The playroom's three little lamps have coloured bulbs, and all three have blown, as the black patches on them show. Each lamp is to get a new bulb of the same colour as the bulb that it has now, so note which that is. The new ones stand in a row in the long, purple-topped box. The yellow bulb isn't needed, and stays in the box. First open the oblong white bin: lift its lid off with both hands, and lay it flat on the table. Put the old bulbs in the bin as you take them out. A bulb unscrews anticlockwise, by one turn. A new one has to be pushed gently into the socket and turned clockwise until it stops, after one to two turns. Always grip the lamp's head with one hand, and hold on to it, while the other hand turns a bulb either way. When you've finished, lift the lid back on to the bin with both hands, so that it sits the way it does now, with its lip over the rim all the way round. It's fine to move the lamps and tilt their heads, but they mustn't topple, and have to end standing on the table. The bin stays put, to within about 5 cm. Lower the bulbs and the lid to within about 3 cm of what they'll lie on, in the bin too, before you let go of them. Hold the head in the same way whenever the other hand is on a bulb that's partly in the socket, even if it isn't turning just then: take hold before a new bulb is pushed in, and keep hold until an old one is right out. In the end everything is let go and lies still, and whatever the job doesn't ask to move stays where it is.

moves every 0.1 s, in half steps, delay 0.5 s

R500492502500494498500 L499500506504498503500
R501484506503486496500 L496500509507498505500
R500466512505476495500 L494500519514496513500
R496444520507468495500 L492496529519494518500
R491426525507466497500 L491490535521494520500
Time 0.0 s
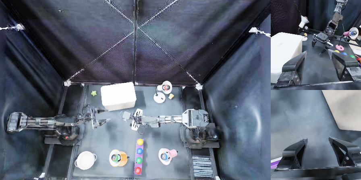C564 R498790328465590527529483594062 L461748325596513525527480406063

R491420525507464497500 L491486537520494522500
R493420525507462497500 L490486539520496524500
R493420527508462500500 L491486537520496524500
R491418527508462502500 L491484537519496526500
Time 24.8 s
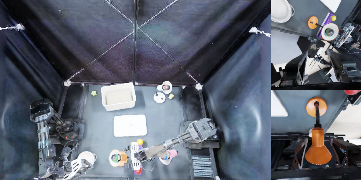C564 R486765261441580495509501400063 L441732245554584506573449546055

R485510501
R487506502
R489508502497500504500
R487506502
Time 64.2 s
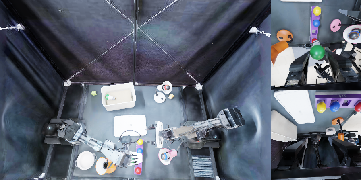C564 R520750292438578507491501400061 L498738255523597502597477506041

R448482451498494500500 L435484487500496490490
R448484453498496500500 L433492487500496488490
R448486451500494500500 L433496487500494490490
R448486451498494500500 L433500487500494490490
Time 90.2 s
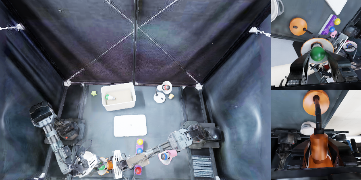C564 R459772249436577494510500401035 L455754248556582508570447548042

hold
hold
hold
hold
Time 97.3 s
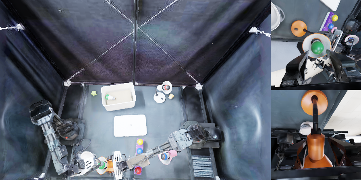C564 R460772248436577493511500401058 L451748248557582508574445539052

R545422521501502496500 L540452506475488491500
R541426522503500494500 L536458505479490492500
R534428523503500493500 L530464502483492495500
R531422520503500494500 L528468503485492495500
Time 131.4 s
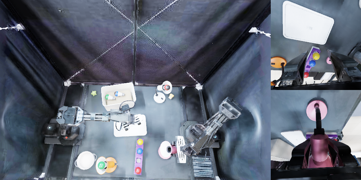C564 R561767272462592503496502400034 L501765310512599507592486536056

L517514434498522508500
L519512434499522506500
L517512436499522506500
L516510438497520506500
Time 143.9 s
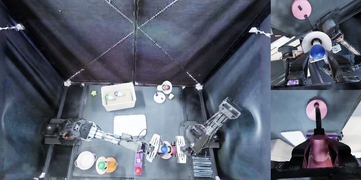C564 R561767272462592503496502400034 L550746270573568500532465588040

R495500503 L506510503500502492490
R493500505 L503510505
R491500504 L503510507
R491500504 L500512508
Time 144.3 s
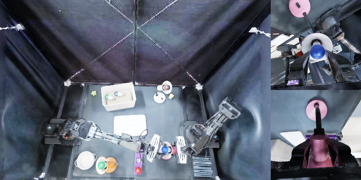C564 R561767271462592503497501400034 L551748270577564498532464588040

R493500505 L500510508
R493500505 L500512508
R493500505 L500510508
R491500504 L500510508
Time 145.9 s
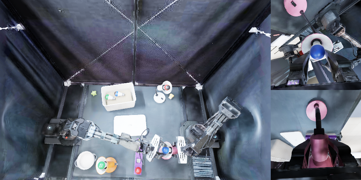C564 R562767271462593502497501400034 L552748269580560497540451578040

R493500505 L507500516601576495490
R493500505 L509496514601576493490
R493500505 L509496514601576493490
R493500505 L512494512601576493490
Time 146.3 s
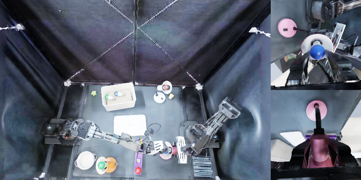C564 R562767271462593502497501400034 L551749268579561497561421508040

R493500505 L511490508602576491490
R493500505 L511492508600576491490
R491500506 L509490506602578491490
R493500507 L510492502601578493490
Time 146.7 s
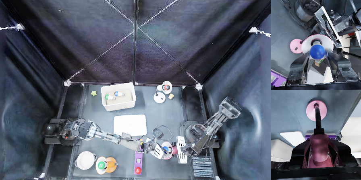C564 R562767271462593502497501400034 L551750269578562497544441433040

R493500505 L510490502599576493490
R493500505 L506494499599576493490
R493500507 L506496499599576493490
R493500507 L505496497599578495490
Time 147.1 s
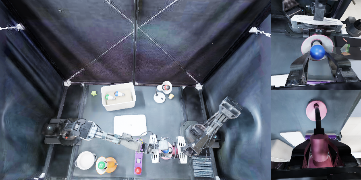C564 R562767271462593502497501400034 L551750270578562497498498400040

R493500505 L505496495599578495490
R493500505 L503498496599578495490
R493500507 L503498494599578495490
R493500507 L501500496599576495490
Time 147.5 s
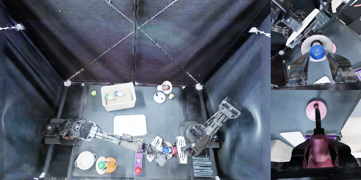C564 R562767271462593502497501400034 L552749270579562498454557432039

R493500507 L499500496596576496490
R493500507 L499500496598576497490
R493500507 L499502496598576497490
R493500507 L496502497598576497490
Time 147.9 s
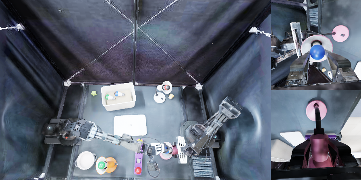C564 R562767271462593502497501400034 L553749270579561498439579508039

R493500505 L496502497598576499490
R493500505 L496502499598576499490
R493500505 L496502497598576499490
R493500505 L496502499561548500514
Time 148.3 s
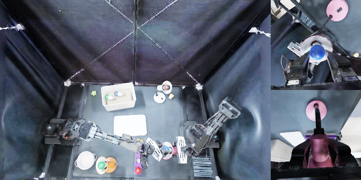C564 R562767271462593502497501400034 L553749270579561498464550579039

R495500505 L496502501525520499514
R495500505 L496502501506504499511
L495502503
R507502497 L495498503
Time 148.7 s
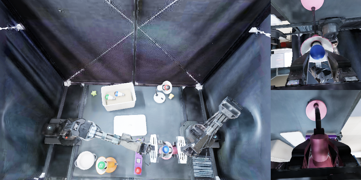C564 R561767271462593502496500400034 L553749270580561498511489599039

R507502497 L495498503
R507502497 L496500501
R505500497 L498494502
R504502499 L498494502
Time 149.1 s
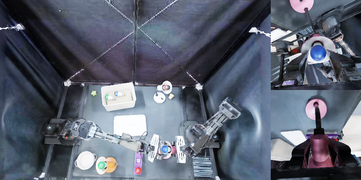C564 R560767272461592503495501400034 L553749270580560497525471593051

R504502499 L498492502
R502502498 L498492500
L500494500
hold
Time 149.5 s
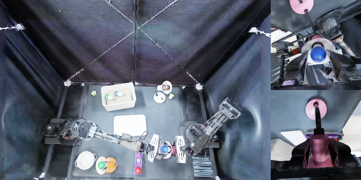C564 R560767272461592503495501400034 L553750270579561498525471592051

hold
hold
L500496500461472501500
L500496500424442502500
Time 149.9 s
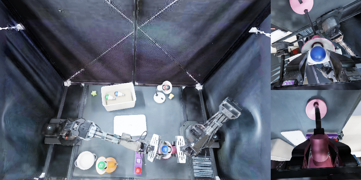C564 R560767272461592503495501400034 L552750270579561498525471592051

L498496500404426504500
L500496498400424503500
L502494492398424501500
L502496490398424501500
L500500490398424501500
L501502486398424502500
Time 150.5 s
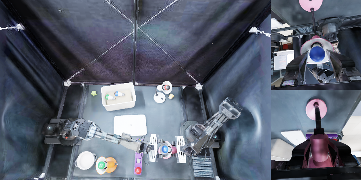C564 R560767272461592503496501400034 L552750271579561498502500600051

L503502486398424502500
L503504486398424502500
L503512486398424502500
L505514485398424502500
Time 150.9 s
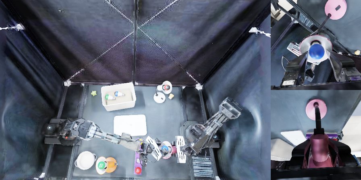C564 R560767272461592503496501400034 L552749272579561499456558569051

L505510485398424502500
L507508487396422500500
L506506489396422500500
L506506491398424501500
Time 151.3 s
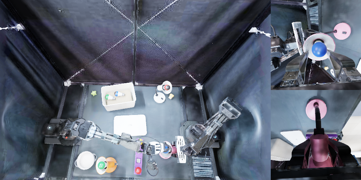C564 R560767272461592503496502400034 L552747272579561499439579493052

L507508493400424501500
L505506493400422501500
L507506497400422501500
L506506499400422501500
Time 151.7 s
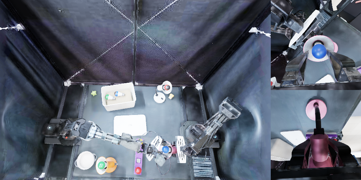C564 R560767272461592503496502400034 L552747271579561499461549422052

L506508501400422501500
L504508503400422501500
L502506502402424501500
L502502502402424501500
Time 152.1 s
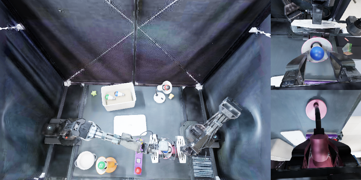C564 R560767272461592503496501400034 L551747270579561499509486401052

L500498502402424501500
L500498502402422501500
L500500502402422499500
L500502502404422500500
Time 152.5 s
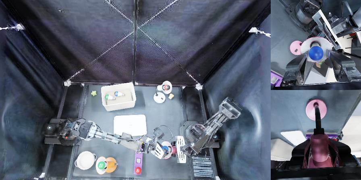C564 R560767272461592503496501400034 L552748270579562499552433447052

L500500500441452501495
L501500496478484500495
L499502494496498499492
L499500494498500500492
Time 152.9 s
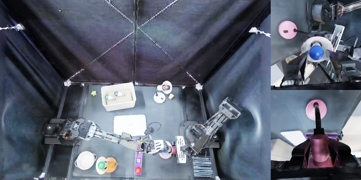C564 R560767272461592503496501400034 L552748271578562499560425527052

L499500496498500500492
L499500496498500500492
L499500496498500500492
L501500496500500500495
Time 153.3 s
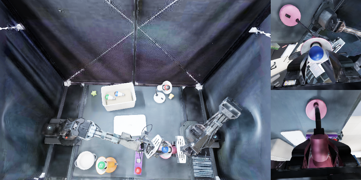C564 R560767272461592503496501400034 L551749271578562500548440564047

L500500498500500500495
L501500496537530499506
L500500498575558500500
L500500498596574500500
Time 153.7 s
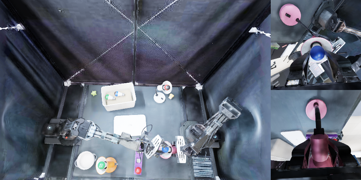C564 R560767272461592503496501400034 L551749271578562500548440564040

L502500500598578501500
L503502496598578501500
R504500499 L504502499600578499500
R504500499 L506500499600578499500
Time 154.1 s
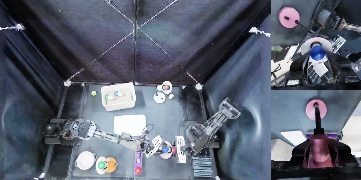C564 R560767272461592503496501400034 L551749271579562500554432549040

R504500499 L506500501600580499500
R504500499 L506500499602580499500
R504500499 L506498499600578497500
R504500499 L506500501600578497500
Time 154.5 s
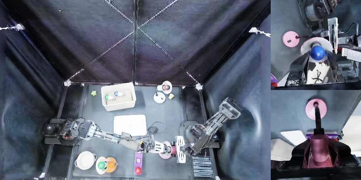C564 R560767272461592503495501400034 L551748271578562499559425471040

L506500499600578497500
L506498501600578499500
L506498499600578499500
L506498501600578499500
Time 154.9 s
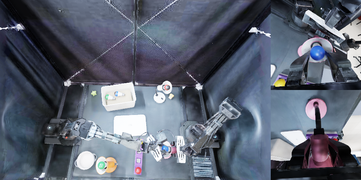C564 R560767272461592503495501400034 L551748271578562499526466410040

L506498499598578497500
L506496499598578497500
L507496497598578497500
L505496497598578497500
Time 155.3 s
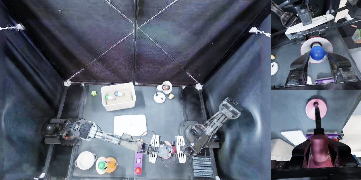C564 R560767272461592503495501400034 L551749270578562499475529408040

L505496497598578497500
L503494496596578498500
L502492498596576498500
L500492500596576498500
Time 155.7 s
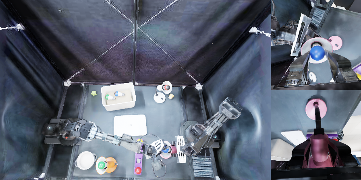C564 R560767272461592503495501400034 L552749270578563499441573466040

L500494498596578498500
L500492498596578498500
L498494500596578498500
L498494498596578498500
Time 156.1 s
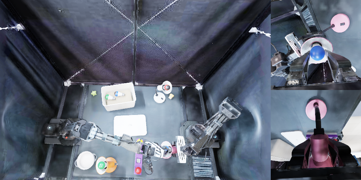C564 R561767272462592503496501400034 L552750270578563500445568548040

L498496500596578498500
L498492498559548499514
L498494500522518500513
L498498502504502501507
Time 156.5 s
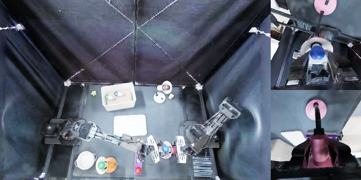C564 R561767272462592503496501400034 L552750271578563500485519597040

hold
hold
hold
hold
